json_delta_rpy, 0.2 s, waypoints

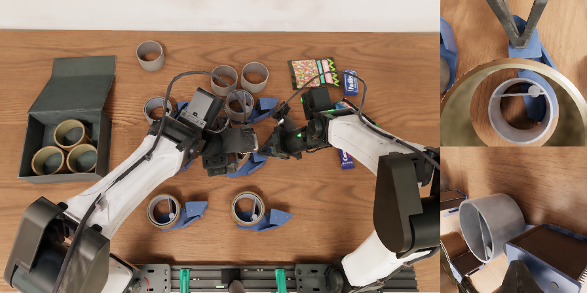R 314 -81 64, -2 72 -69, 2 -69 -72, 0. L 303 2 119, 17 -53 -83, -99 -11 -13, 86. Camera 77 38 777, 33 -1 -94, -1 -100 1

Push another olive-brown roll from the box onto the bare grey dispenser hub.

{"right": {"position": {"x": -7.0, "y": -3.8, "z": -11.9}, "rotation": {"roll": -2.5, "pitch": 1.5, "yaw": 0.4}}, "left": {"position": {"x": -5.6, "y": 6.0, "z": -10.0}, "rotation": {"roll": 1.0, "pitch": 0.9, "yaw": 0.9}, "grip": 0.72}}
